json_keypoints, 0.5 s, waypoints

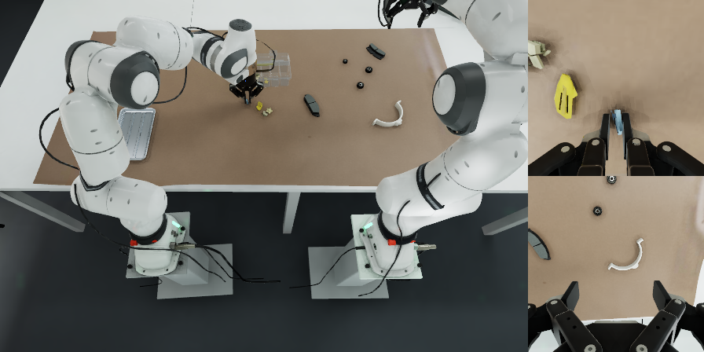R 520 -410 337, -6 -6 -100, -3 -100 6, 87. L 509 92 15, 0 0 -100, -6 100 1, 15. Camera -302 3 987, 43 2 -90, 1 -100 -2
{"right": {"points": [527.5, -402.7, 456.6, 521.5, -356.4, 333.8, 518.0, -463.0, 340.3]}, "left": {"points": [509.8, 91.7, 135.2, 508.3, 109.7, 15.3, 510.3, 74.8, 15.1]}}

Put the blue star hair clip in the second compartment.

{"right": {"points": [527.5, -402.7, 456.6, 521.5, -356.0, 333.8, 518.0, -463.4, 340.3]}, "left": {"points": [507.0, 91.0, 244.9, 501.1, 99.1, 124.9, 513.0, 83.0, 124.9]}}
